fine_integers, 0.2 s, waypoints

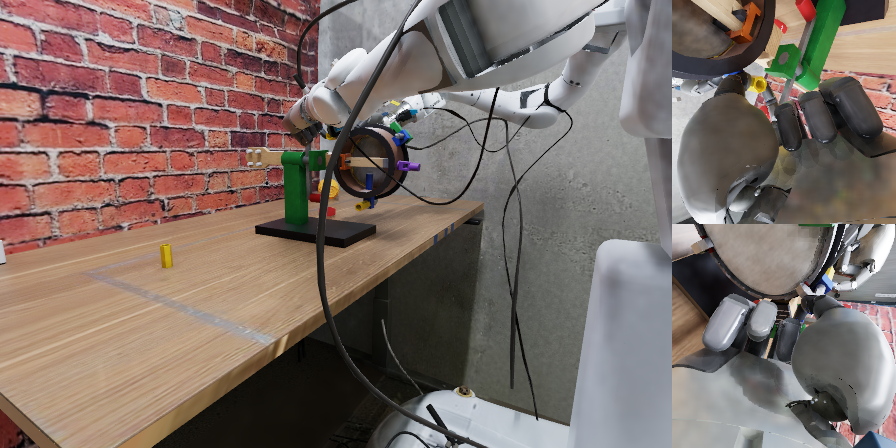R 528 -40 249, -20 96 -21, -65 3 76, 0, tips -53 -161 220, -56 -165 222, -30 -140 134, -6 -137 139, 10 -146 127. L 524 54 251, 4 -79 -62, 100 2 3, 16, tips -56 157 216, -55 183 217, -28 153 120, -7 157 116, 12 161 110. Camera 28 820 242, 52 -83 -22, -85 -53 0
52839,-3989,24858,-9560,20280,17581,0,-5276,-16068,22025,-5587,-16492,22169,-2961,-13970,13445,-600,-13695,13944,959,-14646,12709,52401,5419,25122,16616,16763,-7756,1616,-5584,15749,21562,-5527,18283,21662,-2800,15323,11978,-750,15709,11623,1190,16124,11003

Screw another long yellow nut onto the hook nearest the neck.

52833,-3984,24860,-9562,20251,17591,0,-5321,-16019,22060,-5574,-16453,22148,-2965,-13983,13424,-600,-13695,13944,959,-14646,12709,52084,5237,24626,16607,15968,-6655,0,-5587,15747,21563,-5528,18286,21662,-2805,15331,11965,-746,15703,11634,1190,16124,11003
